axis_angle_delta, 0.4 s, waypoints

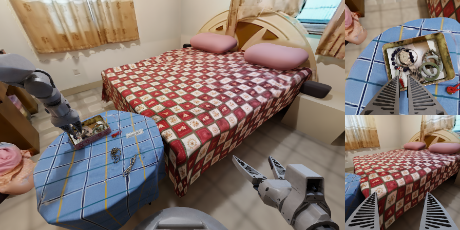R 338 -250 179, 93 2 -36, 0 -100 -4, 119. L 571 547 85, 22 14 -97, 52 -85 -1, 20. Base. Camera 46 26 613, 78 1 -62, 1 -100 -1

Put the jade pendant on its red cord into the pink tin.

right position: 0.0 0.0 0.0
left position: -5.5 -1.2 3.1; rotation: 0.28 0.96 0.07 0.7; gripper: 8.1
